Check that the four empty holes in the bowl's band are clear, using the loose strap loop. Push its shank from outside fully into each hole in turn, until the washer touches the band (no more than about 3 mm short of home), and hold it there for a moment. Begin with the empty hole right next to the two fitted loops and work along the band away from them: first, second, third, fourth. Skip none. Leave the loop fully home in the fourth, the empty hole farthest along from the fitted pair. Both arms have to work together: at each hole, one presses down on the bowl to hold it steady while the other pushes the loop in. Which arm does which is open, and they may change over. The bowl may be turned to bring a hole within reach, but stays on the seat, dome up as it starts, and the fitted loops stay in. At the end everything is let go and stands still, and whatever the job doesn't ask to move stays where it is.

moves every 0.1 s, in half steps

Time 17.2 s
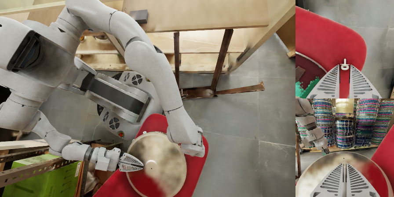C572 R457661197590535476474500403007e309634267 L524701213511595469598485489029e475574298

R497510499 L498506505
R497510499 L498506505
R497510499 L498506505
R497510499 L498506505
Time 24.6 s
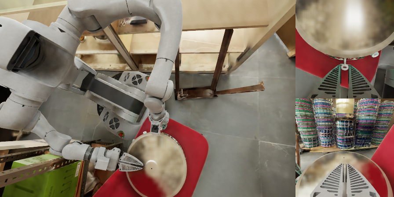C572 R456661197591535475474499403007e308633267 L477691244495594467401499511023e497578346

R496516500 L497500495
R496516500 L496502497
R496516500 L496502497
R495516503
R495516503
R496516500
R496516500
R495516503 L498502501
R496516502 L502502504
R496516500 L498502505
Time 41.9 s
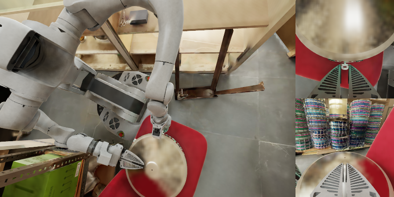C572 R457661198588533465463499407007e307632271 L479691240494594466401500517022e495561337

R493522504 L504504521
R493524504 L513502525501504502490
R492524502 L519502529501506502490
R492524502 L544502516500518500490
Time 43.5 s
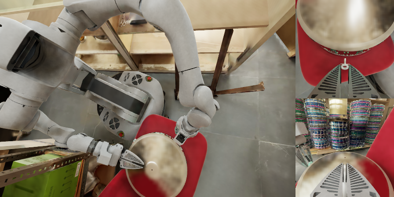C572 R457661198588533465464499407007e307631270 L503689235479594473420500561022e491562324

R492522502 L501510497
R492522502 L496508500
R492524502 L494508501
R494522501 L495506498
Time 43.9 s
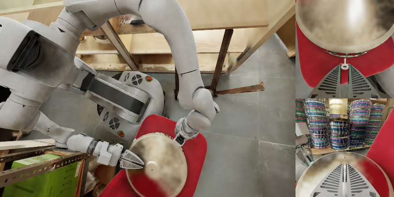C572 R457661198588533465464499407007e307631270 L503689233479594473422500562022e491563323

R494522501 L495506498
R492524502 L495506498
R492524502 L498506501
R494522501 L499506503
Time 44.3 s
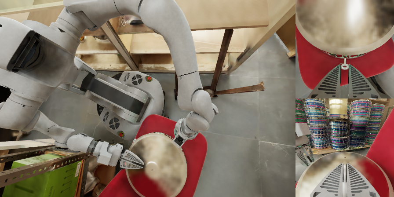C572 R457661198588533465464499407007e307631270 L502690233479594474422500562022e490563322

R494522501 L502504504
R492524502 L502504504
R492524502 L500504504
R494522501 L500504504
R494522501 L502504504
R492524502 L502504504
R492524502 L502502504
R494522501 L502502504
R494522501
R492522502
R492524502
R492522502 L496502500
R494522501 L493504499501498502490
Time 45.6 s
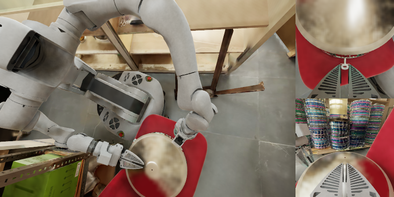C572 R457661198588533465464499407007e307631270 L501690233479594474421499561022e490563322

R494522501 L493502499
R492524502 L494500496
R492524502 L492500493
R494522501 L491500491
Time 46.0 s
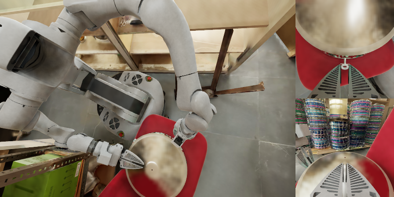C572 R457661198588533465464499407007e307631270 L501691233479594474421499561022e490563321

R494522501 L492498488
R492522502 L494498492
R492524502 L496498493
R494524501 L497498495
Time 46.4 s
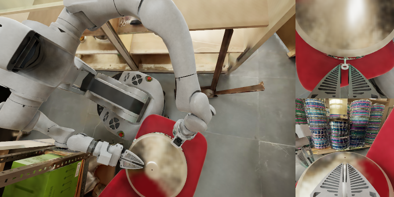C572 R457661198588533465464499407007e307631270 L500691232479594474420499561022e490563321

R494522501 L496496496
R492522502 L496496496
R492522502 L497496495
R494522501 L498498496
R494524501 L498498496
R492524502
R492522502
R494522501 L501500502
R494522501 L504500504
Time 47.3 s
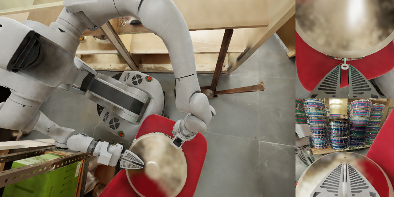C572 R457661198588533465464499407007e307631270 L500691232479594474421499561022e490563321

R492524502 L504500504
R492524502 L504498507
R494522501 L502498504
R494522501 L501500502
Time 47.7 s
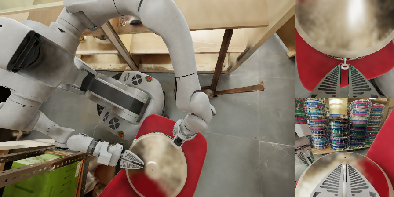C572 R457661198588533465464499407007e307631270 L500690232479594474421499561022e490563321

R492522502 L497502499
R492524502 L496502497
R492524502
R494522501
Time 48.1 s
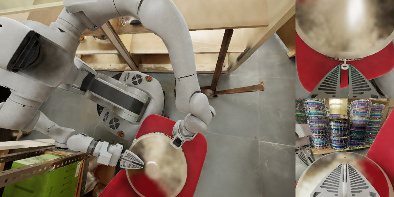C572 R457661198588533465464499407007e307631270 L500690231479594474421499561022e490563320

R494522501
R492522502
R492524502
R494522501
R494522501
R492524502
R492524502 L496500496
R494522501 L492500493
R494522501 L495500494
R492522502 L497498495496500496490
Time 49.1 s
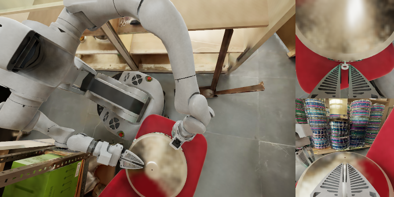C572 R457661198588533465464499407007e307631270 L498691231479594474421499561022e490563320

R492524502 L498496492492500493490
R494524501 L497496495496500496490
R494522501 L497496495
R492522502 L496498496502500504490
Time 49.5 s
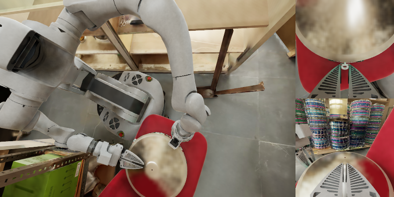C572 R457661198588533465464499407007e307631270 L498691230481594472420502560022e490562322

R492522502 L495500494504500507490
R494522501 L495500494
R494522501 L494500492
R492524502 L495500494
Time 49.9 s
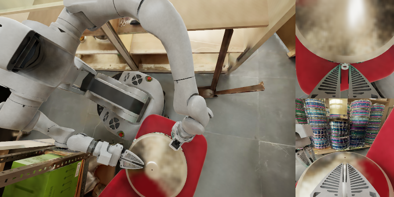C572 R457661198588533465464499407007e306631270 L498691229479594474420499560022e489563319

R492524502 L498500496
R494522501
R494522501
R492524502
R492524502
R494522501
R494522501
R492522502
R492522502
R494524501
R494522501
R492524502 L501500502
R492524502 L505500506
R492524502 L508500512
R492524502 L511500512
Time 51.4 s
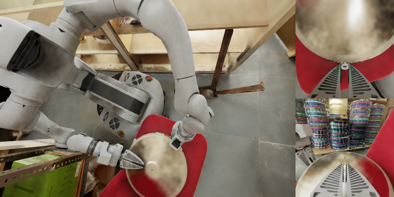C572 R457661198588533465464499407007e306631270 L498691230478594473420499560022e490563320

R492524502 L514500515
R492526502 L515502517
R492526502 L522502518498504496490
R492526502 L527500518497508495490
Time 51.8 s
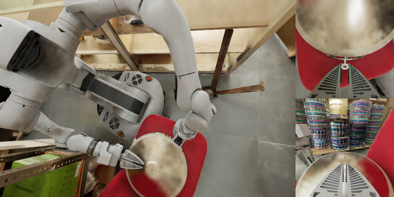C572 R457661198588533465464499407008e306631270 L501691232479594472421501562022e491563322

R492526502 L538500499492516488490
R492526502 L548500480486524485490
R492526502 L549500468482528482490
R492526502 L544504467483528484490
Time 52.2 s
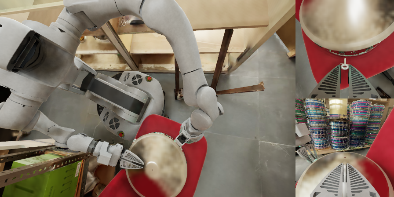C572 R457661198588533465464499407008e306631270 L510690228484593466434515573022e491565322

R492526502 L539504462481528485490
R492526502 L536506460479528486490
R492526502 L528506459480526488490
R492526502 L521504462484522490490
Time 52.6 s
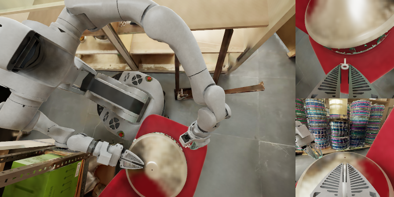C572 R457661198588533465464499407008e306631270 L517690220485589456450532581022e490572319

R492526502 L515502468486518494490
R492526502 L509504473488516495490
R492526502 L503506479491512496490
R492526502 L500504482493510495490
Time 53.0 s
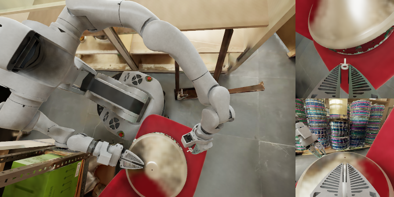C572 R457661198588533465464499407008e306631270 L519690215484586451460540582022e488578315

R492526502e494496492 L501502488496508496490
R492526502e493494490 L496500493
R492526502 L491502496
R492526502 L490502498
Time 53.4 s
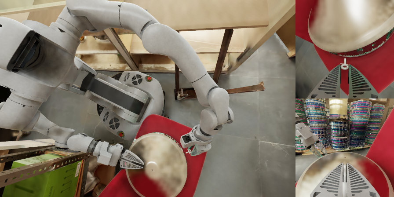C572 R457661198588533465464498407008e306631268 L517690213483585450463542583022e488579314

R492526502 L495500498
R492526502 L498502501
R492526502 L501502502
R492526502 L504504504
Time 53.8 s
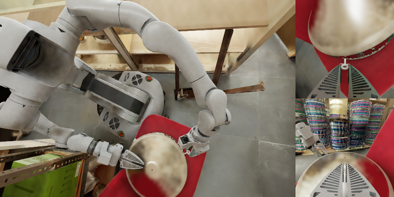C572 R457661198588533465464498407008e306631268 L515690212483585450463542583022e488578314

R492526502 L507504505
R492526502 L507504505
R492526502 L507502505
R492526502 L507502505
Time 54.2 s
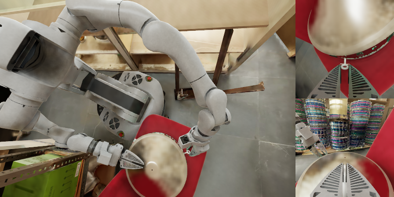C572 R457661198588533465464498407008e306631268 L515690212483585450463542583022e488578315

R492526502 L505502502
R492526502
R492526502
R492526502
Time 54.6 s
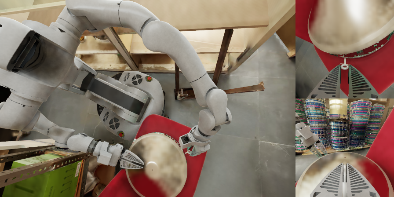C572 R457661198588533465464498407008e306631268 L516690212484585450463542583022e488578315

R492526502
R492526502 L496502500
R492526502 L492502497
R492526502 L492500497
R492526502 L495498498
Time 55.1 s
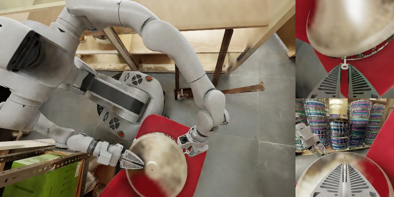C572 R457661198588533465464498407008e306631268 L514691212483585450463542583022e488577315

R492526502 L496498497
R492526502 L494498496
R492526502 L494496496
R492526502 L497496499
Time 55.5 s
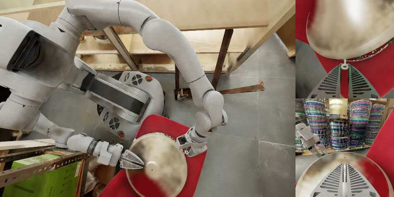C572 R457661198588533465464498407008e306631268 L513691211483585450463542583022e488576315

R492526502
R492526502
R492526502
R492526502
R492526502
R492526502
R492526502
R492526502 L496500497
R492526502 L491498496
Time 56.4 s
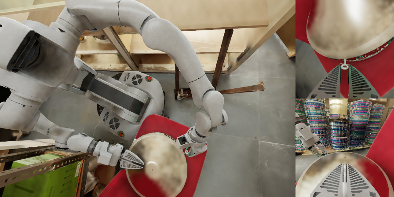C572 R457661198588533465464498407008e306631268 L513690211484585450463542583022e489576316

R492526502 L491498496
R492526502 L494498496496500500490
R492526502 L495496498492500497490
R492526502 L495498498
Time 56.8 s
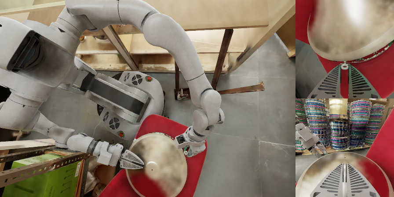C572 R457661198588533465464498407008e306631268 L512690211485584447463544581022e489575317

R492526502 L494496496
R492526502 L494500496504502503490
R492526502 L491502496506502504490
R492526502 L487502493
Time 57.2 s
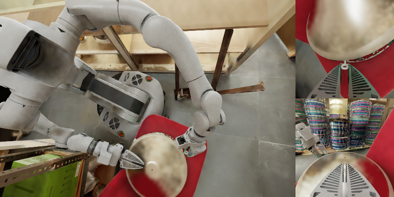C572 R457661198588533465464498407008e306631268 L512691211484585450462542583022e489575316

R492526502 L487500493
R492526502 L490498494
R492526502 L491498496
R492526502 L491498496
R492526502 L491498496
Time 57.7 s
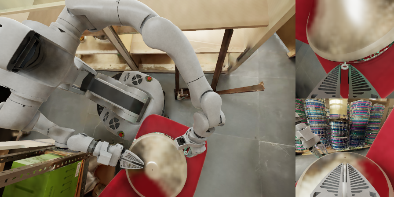C572 R457661198588533465464498407008e306631268 L512691210484585450462542583022e488575315

R492526502 L492498497
R492526502 L496500500
R492526502
R492526502
R492526502
R492526502
R492526502
R492526502
R492526502
R492526502
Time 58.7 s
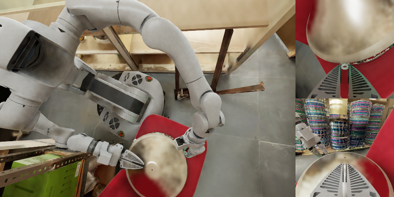C572 R457661198588533465464498407008e306631268 L511690210484585450463542583022e488575315

R492526502 L500500500500500500516
R492526502 L500500500500500500516
R492526502 L506498504500500500512
R492526502 L513496504
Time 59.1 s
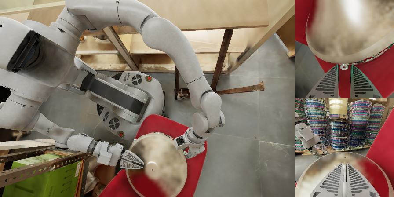C572 R457661198588533465464498407008e306631268 L511690211483585450463542583036e489575316

R490520503 L527490513
R490514503 L534482519
R488504504 L537464524
R488496504 L532452524
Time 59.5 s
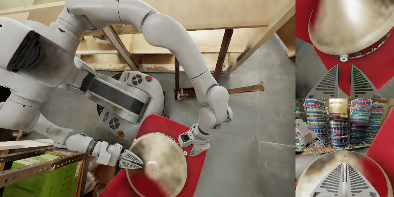C572 R455661199587535466464498407008e305630268 L516686215483585450463541583036e490574318

R492490502 L527456518
R490478503 L522450518
R487468505 L522440520
R488472506 L521448514
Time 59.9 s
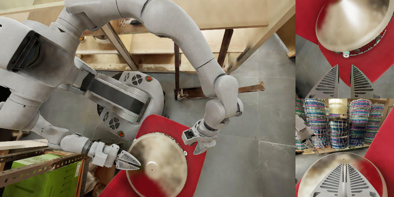C572 R453656198587535465463498407008e304628269 L519676219483585450463541583036e491568322

R490480507e487484496 L516464510
R495492507e489488492 L509484504
R498500505 L507494501
R499502503 L504500500
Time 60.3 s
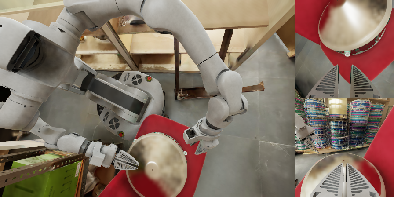C572 R452654199587536465463499407008e303627269 L520673220483585450463542583036e492565324

L504500500
L504500500
L504500500
L504500500
L504500500
hold
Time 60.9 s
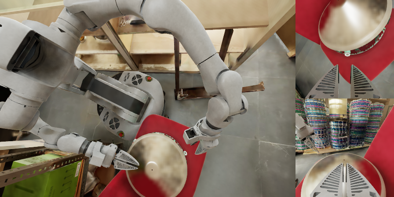C572 R452654199587536466464499407008e302627268 L520673220483585450463542583036e492565324

hold
hold
hold
hold
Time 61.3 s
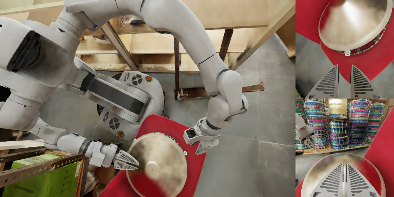C572 R452654199587536466464499407008e302627268 L520673220483585450463542583036e492565324

hold
hold
hold
hold
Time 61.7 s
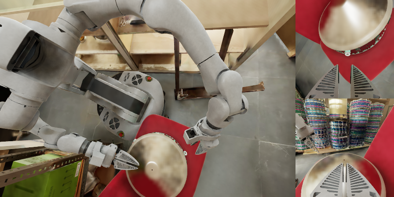C572 R452654199587536466464499407008e302627268 L521673220483585450463542583036e492565324

done
